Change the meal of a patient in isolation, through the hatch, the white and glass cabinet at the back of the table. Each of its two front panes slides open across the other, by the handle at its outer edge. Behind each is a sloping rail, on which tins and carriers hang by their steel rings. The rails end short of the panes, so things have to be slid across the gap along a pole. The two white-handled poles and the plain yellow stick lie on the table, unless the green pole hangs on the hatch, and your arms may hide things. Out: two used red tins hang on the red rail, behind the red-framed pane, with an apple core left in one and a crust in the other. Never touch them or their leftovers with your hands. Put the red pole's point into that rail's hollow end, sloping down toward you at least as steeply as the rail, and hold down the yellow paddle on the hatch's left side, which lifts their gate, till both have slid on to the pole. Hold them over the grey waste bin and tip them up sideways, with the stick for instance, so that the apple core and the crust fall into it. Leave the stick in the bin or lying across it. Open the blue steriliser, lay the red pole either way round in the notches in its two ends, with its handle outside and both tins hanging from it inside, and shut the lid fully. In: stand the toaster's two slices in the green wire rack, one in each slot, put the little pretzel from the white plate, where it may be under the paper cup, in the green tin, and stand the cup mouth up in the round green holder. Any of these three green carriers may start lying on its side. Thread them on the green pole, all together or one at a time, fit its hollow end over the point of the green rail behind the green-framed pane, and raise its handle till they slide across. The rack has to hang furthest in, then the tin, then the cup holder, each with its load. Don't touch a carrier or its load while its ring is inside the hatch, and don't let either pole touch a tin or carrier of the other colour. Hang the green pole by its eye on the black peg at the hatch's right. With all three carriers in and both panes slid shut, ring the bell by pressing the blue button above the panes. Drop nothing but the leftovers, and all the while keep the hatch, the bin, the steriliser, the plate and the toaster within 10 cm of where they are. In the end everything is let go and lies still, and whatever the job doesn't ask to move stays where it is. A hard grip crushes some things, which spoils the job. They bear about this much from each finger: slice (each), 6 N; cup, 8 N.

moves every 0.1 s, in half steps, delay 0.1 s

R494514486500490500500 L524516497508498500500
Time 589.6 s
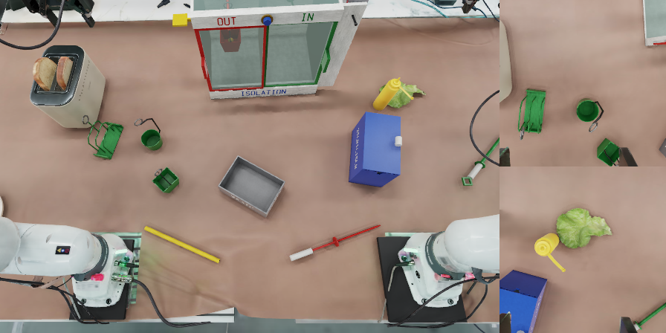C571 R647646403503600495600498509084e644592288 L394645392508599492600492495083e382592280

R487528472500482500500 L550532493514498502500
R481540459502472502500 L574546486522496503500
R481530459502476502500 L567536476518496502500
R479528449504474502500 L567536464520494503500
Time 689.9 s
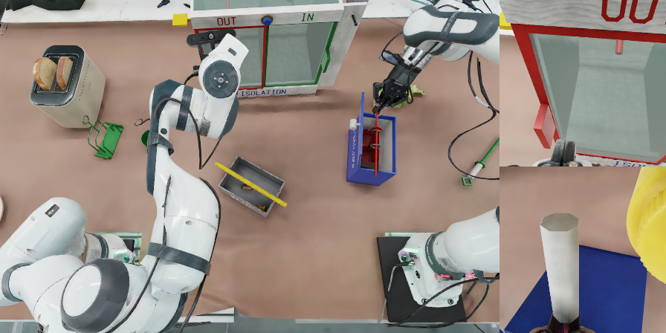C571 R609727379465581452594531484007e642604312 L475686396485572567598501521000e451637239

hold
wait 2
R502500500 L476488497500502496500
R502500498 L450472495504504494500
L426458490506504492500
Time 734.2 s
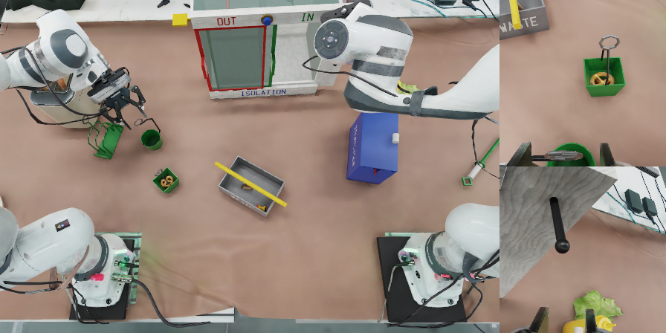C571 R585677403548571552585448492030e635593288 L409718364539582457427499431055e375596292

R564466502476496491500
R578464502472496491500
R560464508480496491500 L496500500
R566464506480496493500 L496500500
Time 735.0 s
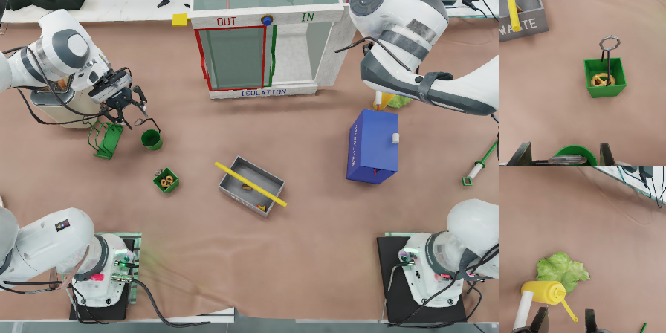C571 R607674400554578531582442503030e631591279 L409718364539582457426500433055e376596292

R570462494474494499500 L496500500500500500460
R580462490468494501500 L498500498500500500460
R564464496476494501500 L498500498500500500462
R566466494474494503500 L500500498500500500468
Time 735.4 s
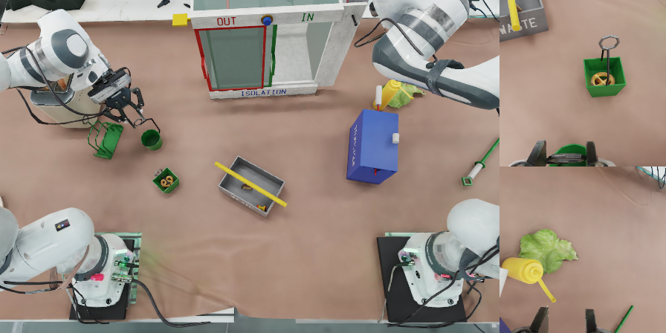C571 R619672397555581520581442509030e630591277 L409718364539582457426500433032e375596292

R568470490472492507500 L500500498500500500468
R580470484468492509500 L500500500500500500468
R564470492474492507500
R566472490474490509500
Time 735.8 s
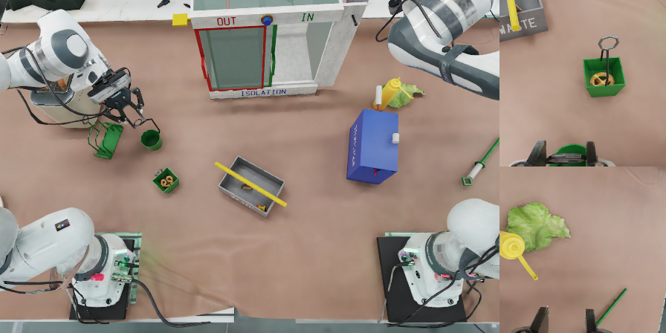C571 R630671394554584508582446516030e630590276 L409718364539582457426500433032e376596292

R566474484472490513500
R577476478468490517500
R587474476465490519500 L500492500
R589476474465490521500 L500484500
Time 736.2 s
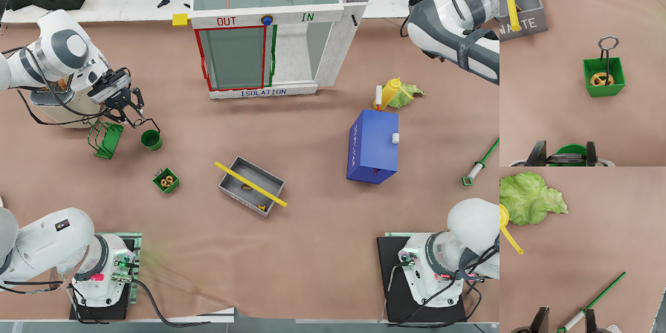C571 R641669390550587496585452523030e632590276 L409718364539582457426500433032e376596292

R583480476467490521500 L500478500
R579484476467490525500 L502462500
R579486474469488527500 L502450498
R577490476469488529500 L504442496
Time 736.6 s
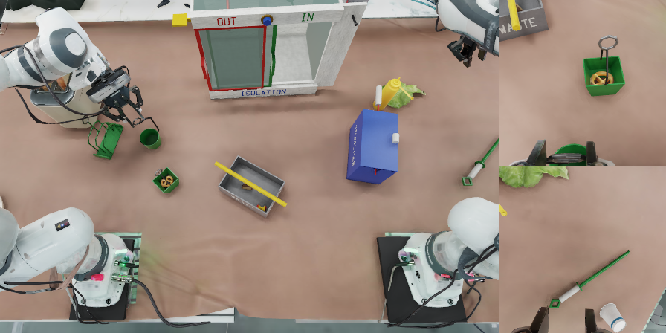C571 R655667383543588482588463530030e634590277 L408716364538582458426500433032e376595291

R579494476471488533500 L510432500498496498490
R579498476473486535500 L518424502498490496490
R579500480475486537500 L524422505496488496490
R579504480477486541500 L538428503496476496490
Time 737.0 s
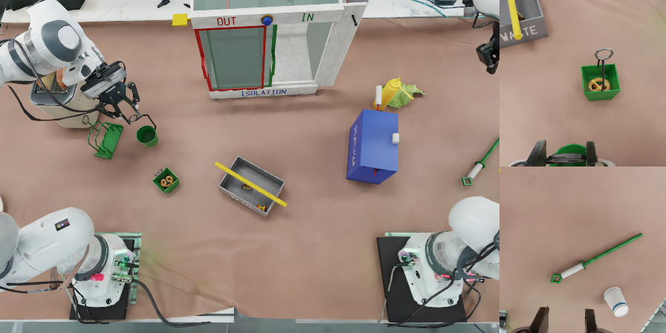C571 R667666376533590471591478536030e637590277 L408708363538583459426500433032e379593286

R579508480479486543500 L550436505496468498490
R575510482481486543500 L554446503496464498490
R575512482485486546500 L558452498494460498490
R577514480487486550500 L560456496494458498490
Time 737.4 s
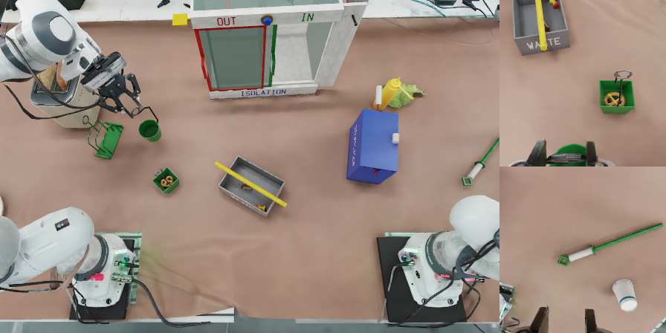C571 R679666368520591463592496540030e640590278 L414700364544583464435501424032e382592280

R568514486489486546500 L554462495496460498490
R571514482491486548540 L556462498498458500490
R573516480493486550540 L562460500498454500490
R560516488495486546540 L554464499500460500490
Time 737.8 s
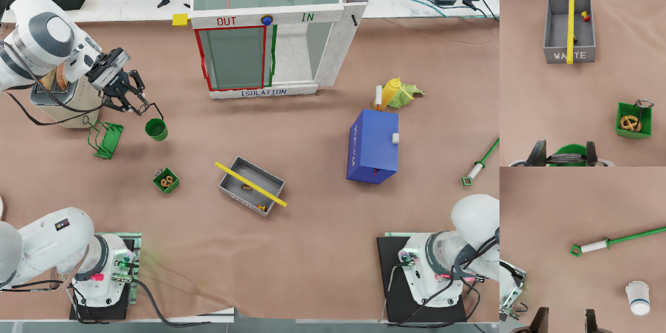C571 R689666362504591458589515542037e645590280 L421695364551581472451500413032e387591273

R566518486499486548540 L558460500500460500490e548500433
R571522482501486550529 L562458500500456500490
R562520486501488544517 L554462501498462500490
R571526482503488546505 L552460501498460500490
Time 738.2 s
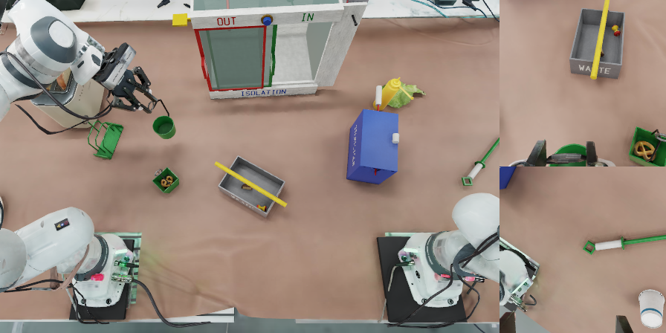C571 R698668355488589457583533545081e651591281 L430691364555582481467500406032e393591265

R573530480507486548500 L554456503498456500490
R566530486507486544500 L550458505500460498490
R571534482511488546500 L554456501500458498490
R575538480515488546500 L562452500500456498490
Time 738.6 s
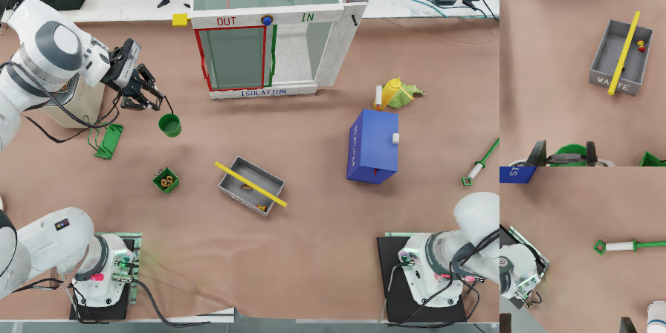C571 R707670349473587458575546548084e658592282 L436687364556582491485500401032e399592256

R566536486513488542500 L556456500500462498490
R571542482517488542500 L562454498500460498490
R573548480521488545500 L566450500500456496490
R562544486519488539500 L558454500500462496490
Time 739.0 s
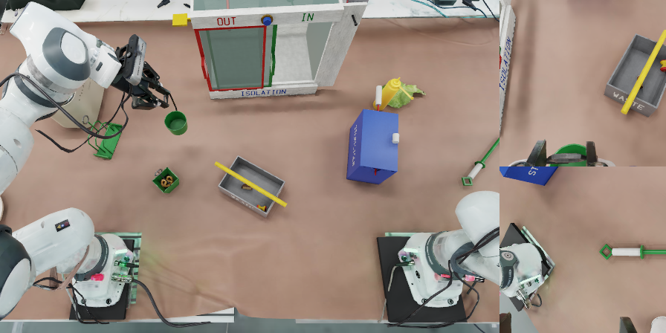C571 R715674343460584463564555554084e665594283 L443683364556583502503500400032e404594248

R567550482525490541500 L562450498500460496490
R571554480529490541500 L566446498500456494490
R560548486525492535500 L558450498500462494490
R565554482527492535500 L564448496500460494490
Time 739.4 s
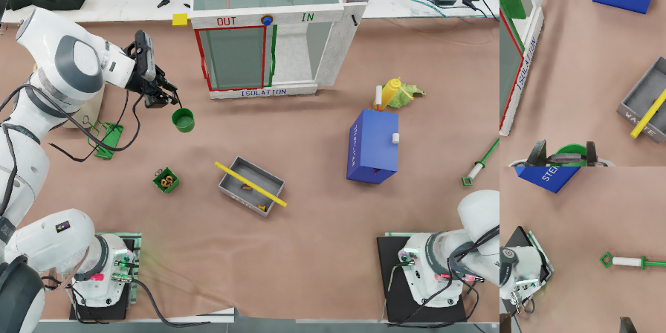C571 R723679338447580471554558561084e673596283 L450678365554583513522500403032e408598239

R567560480531492537500 L568444496500458494490e514530436
R556554486527490533500 L560450496500464492490e507524448
R561562482529492533500 L564446494502464492490
R565570480533492533500 L568444496502460490490
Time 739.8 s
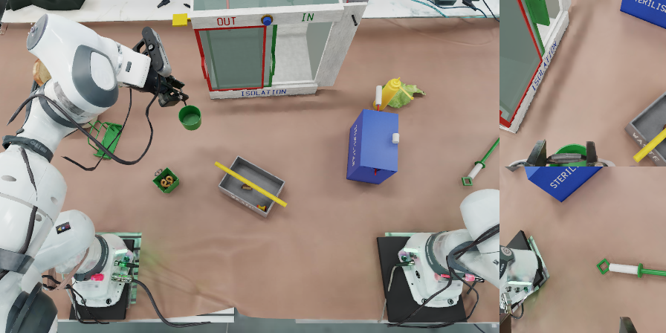C571 R730684333437575480546556569084e681600282 L456674365550584523540501408032e412602232

R558566486531492529500 L562448496500464492490
R561574482533494529500 L566444494500464492490
R563580480535494529500 L572438494500462490490
R559580480533494527500 L570436498502464490490
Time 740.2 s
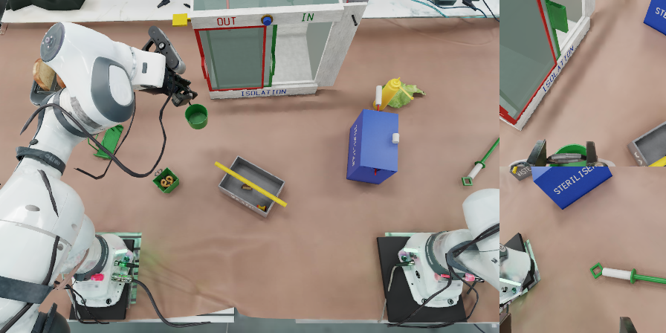C571 R737691328429570490539551577084e690605280 L462671364544584532556502417032e415606226

R561588478535494525500 L570436498502464490490
R561594480535494523500 L568436500502464492490
R559598480537494523500 L566436502502464492490
R559604480537496519500 L564436504502464494490e532532485
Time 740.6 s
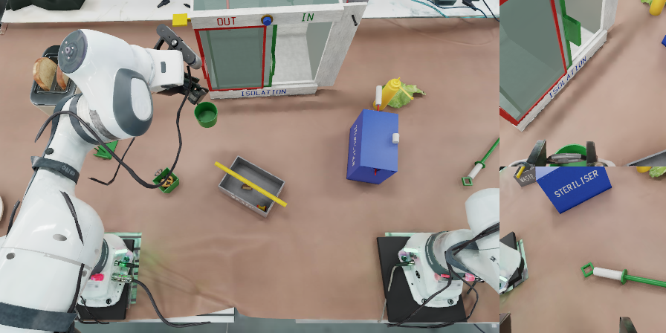C571 R743701324423564500534542584084e699612278 L470667364539583540569501428032e419611221

R557608480540498517500 L562436504502464494490e532532489
R557612482540498515500 L560436502500464496490
R546594489532498511500 L548442501500472496490
R546598491532500509500 L548442499500472498490
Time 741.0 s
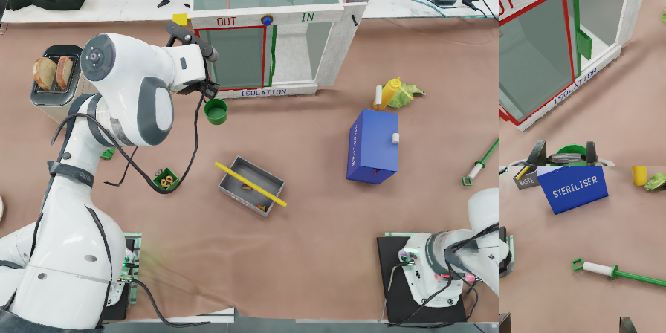C571 R749710319419558509532531590084e707619274 L476663364534582546580501439032e423616219

R546604491532500509500 L548442497500472498490
R550612487536500507500 L554440495500468498490
R542600489530500507500 L548444493500474498490
R544606487532500507500 L548444493500472498490
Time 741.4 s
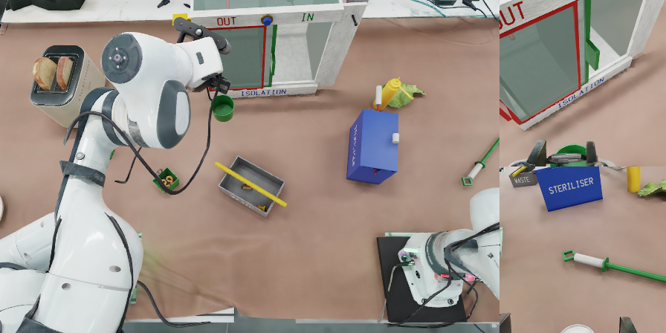C571 R754721316417553518532519593084e714629271 L482659365527582551588501452032e428620219

R544612485534500507500 L548442493500470498490
R544616485536500509500 L552440493500468498490
R536602487530500509500 L546442493500474498490
R524578495522498509500 L552438493502470498490
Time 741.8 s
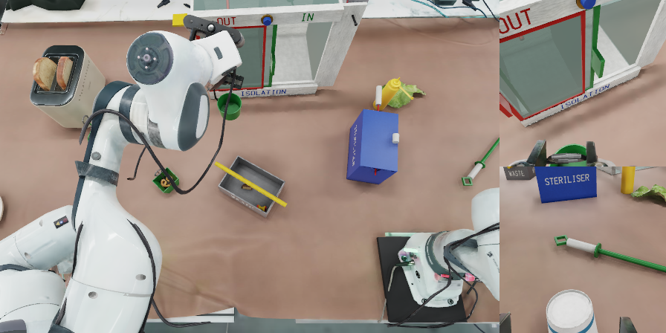C571 R760731313417548526534507594084e719639268 L487656365520582554594500465032e433624220

R512556500516498506500 L552436491502466498490
R506538506510496504500e516558486 L554434491502466498490
R502530508508496502500e512544486 L544440491502474498490
R498530502506496502500 L540442491504478500490
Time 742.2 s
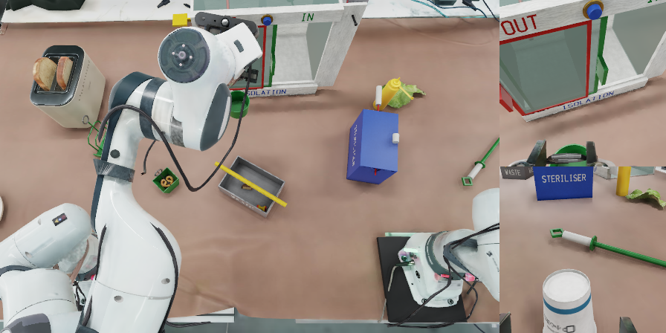C571 R762736313416545531535501594084e722647266 L493653365512582555598500478032e438628222

R498538492502494502500 L534444491502480498490
R496542490 L532444489502480498490
R496536494 L532442489502482498490
R496524498 L530442489504484498490
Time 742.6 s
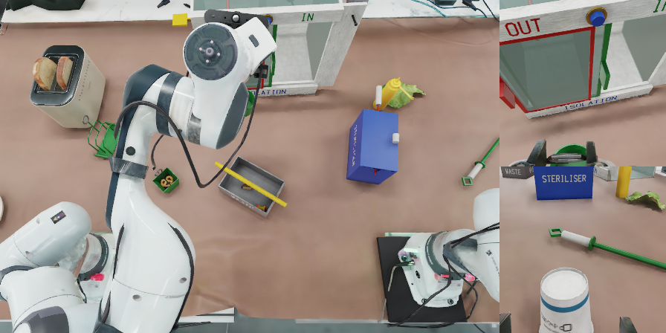C571 R763737313416545531534500594084e723649264 L496651365507583556599501486032e441630225

R496510500 L530442489504484498490
L528444487504484498490
R500492498e498496484 L526446487504486498490
R500490498e498494484 L520448487504490498490
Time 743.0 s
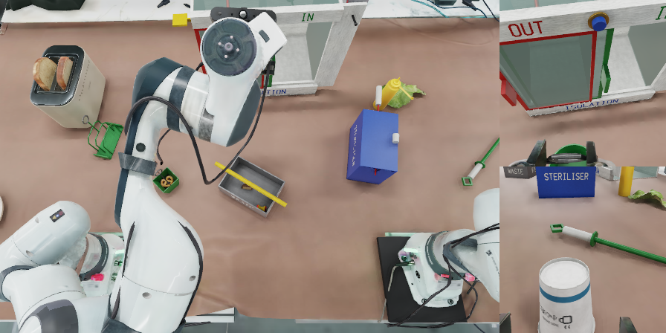C571 R762741313415543529533500595084e724653264 L499650365503583556600501493032e443631227

R498492500 L516450486504492498490
L512452486504494498490
R494504500 L510454484504496496490
R492504502 L510454484504496496490
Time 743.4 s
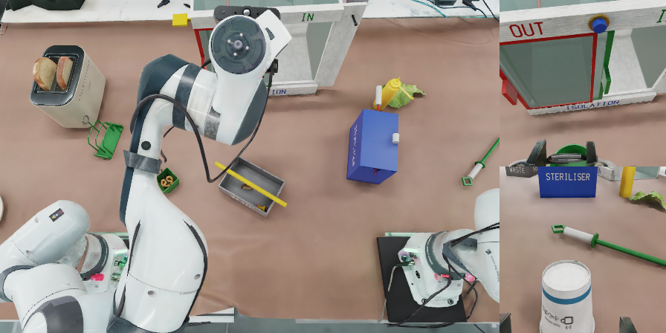C571 R763739312415544530532499595084e724653263 L500649366502583556600501496032e444631229

R492504504 L510454484504496496490
R496504502 L508458484
L504468488
L500482492
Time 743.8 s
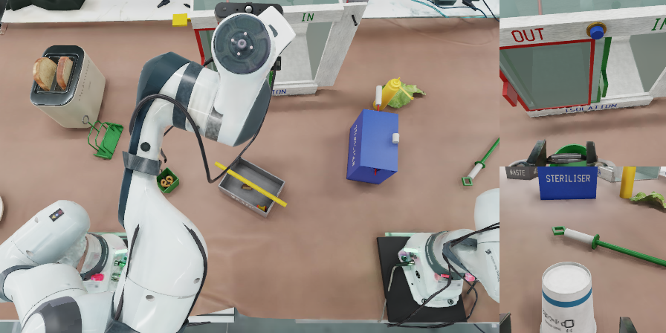C571 R762739313415543529532500595084e724653263 L502645364502582557600500497032e444631229

L498496496
hold
L498506500
L498504500
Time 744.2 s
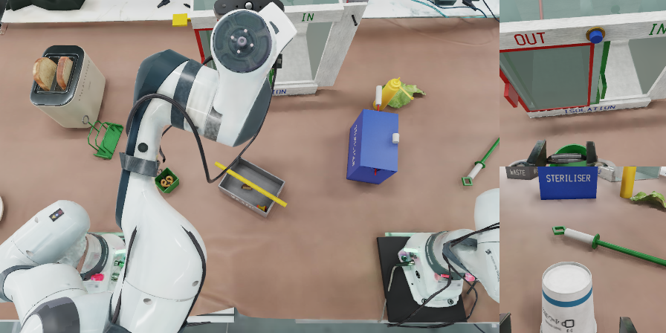C571 R762740313415543529532500595084e724653263 L502643364502582558600500497032e444631229

L498504500
L498504500
L498504500
L498504500
L500504500
hold
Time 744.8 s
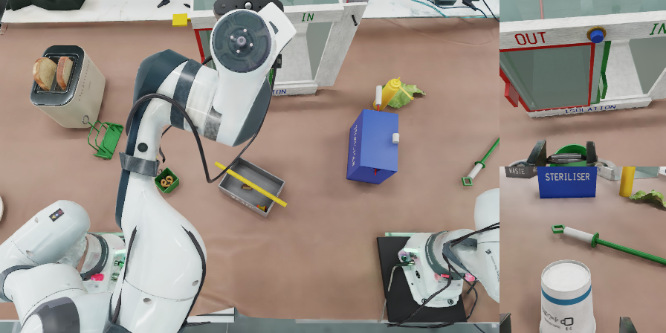C571 R762740313415544529533500595084e724653263 L501643364502582558600500498032e444631229

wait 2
R472510505
R444522510
R446518509
R442512506
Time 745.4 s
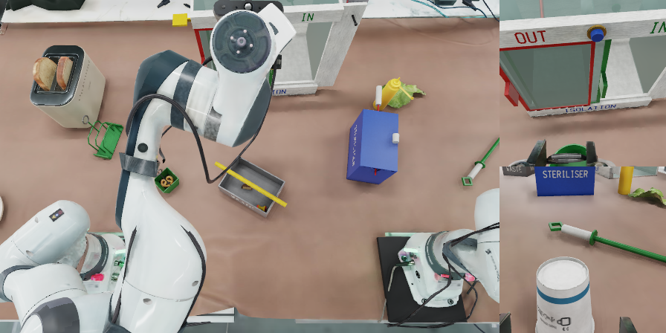C571 R760743314415544530533500594084e723652262 L501643364502582557600500498032e444631228

R446506503
R448506505e485452480
R446508507e485456478
R454504503
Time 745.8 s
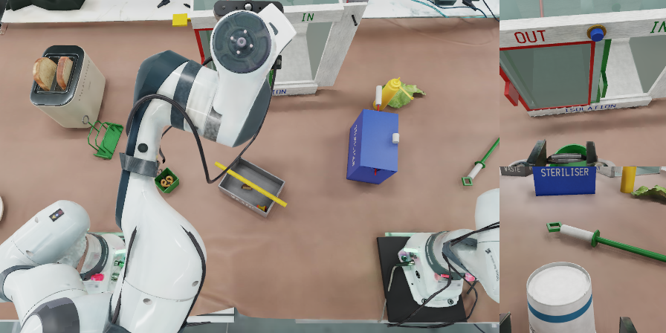C571 R753746316415543529533501594084e722648261 L501643364502582557600500498032e444631228

R462502499
R474498495
R482496494
R488494494
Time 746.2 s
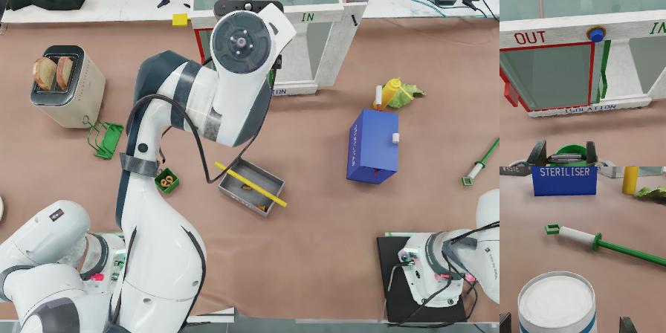C571 R748748318415543530533500594084e721645259 L501643364502582558600500498032e444631228

R492492494e494484490
R494492494500500498477e494486490
R496492492500500498477
R496494492498500498478
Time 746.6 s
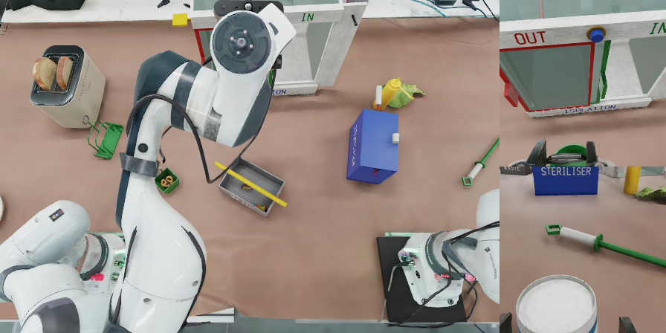C571 R747748318415543529533500595076e721644258 L501643364502582558600500498032e444631228

R498494492498500498493
R498494494
R498494496
R498496498
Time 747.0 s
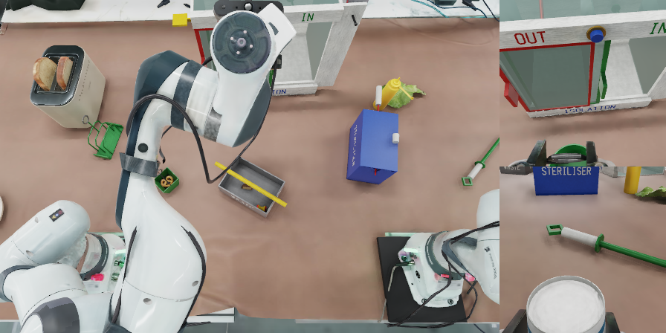C571 R747748317415543529533500595061e721644258 L501643364502582558600500498032e444631228

hold
hold
hold
hold
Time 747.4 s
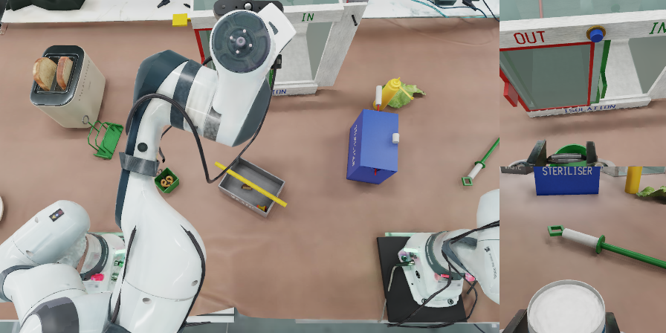C571 R746747317415544529532500595061e720642258 L502643364502582558600499497032e444631228

R502508498
R502512500
R502518500
R502520500
R502524502
R502526504e510530488
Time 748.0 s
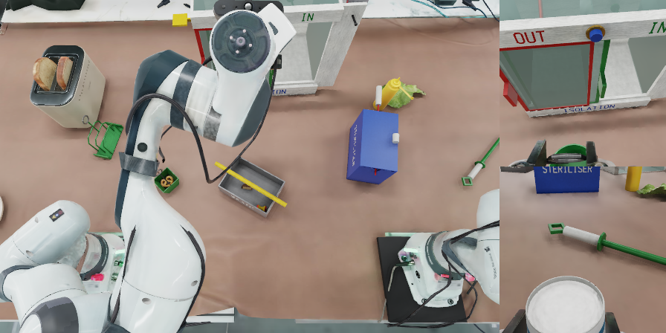C571 R746748316415545529533501594061e720642258 L502643364502582558600499497032e444631228

R502528504e510534488
R502530508
R504524510504502504500
R504522510
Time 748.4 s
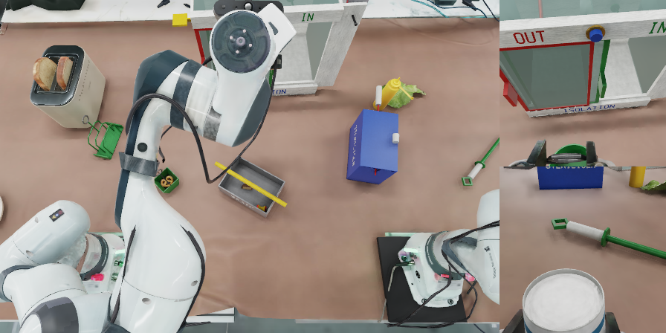C571 R746750316415545528532501595061e721643257 L502643364502582558600499497032e444631228

R504510510
R506500510
R506492510
R506482510
R504474508
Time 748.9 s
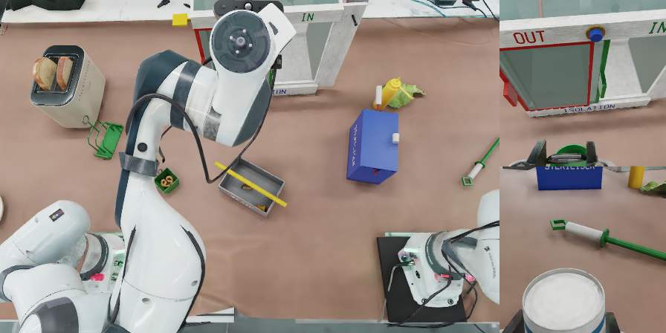C571 R746749316415545528532500595061e721643256 L502643364502582558600499497032e444631228

R504468506
R502450502e492486484
R500434502e488476484
R498414500
